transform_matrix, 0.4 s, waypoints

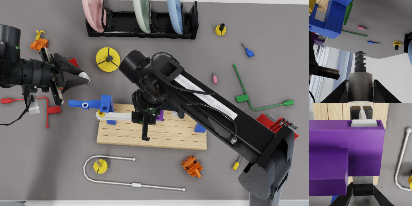R 277 21 152, 3 22 -97, -100 4 -2, 12. L 339 157 249, 25 -79 -57, 90 40 -16, 20. Camera -5 9 853, 42 -4 -91, 0 -100 4
right matrix: -0.039 -0.999 0.026 0.277 -0.973 0.044 0.225 0.021 -0.226 -0.016 -0.974 0.152; gripper: 0.012
left matrix: -0.354 0.901 0.252 0.339 0.469 0.404 -0.785 0.157 -0.809 -0.160 -0.566 0.249; gripper: 0.020

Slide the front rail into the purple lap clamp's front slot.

right matrix: -0.051 -0.998 0.025 0.275 -0.975 0.056 0.217 0.008 -0.218 -0.013 -0.976 0.153; gripper: 0.000
left matrix: -0.354 0.901 0.251 0.339 0.469 0.404 -0.785 0.157 -0.809 -0.160 -0.566 0.249; gripper: 0.000
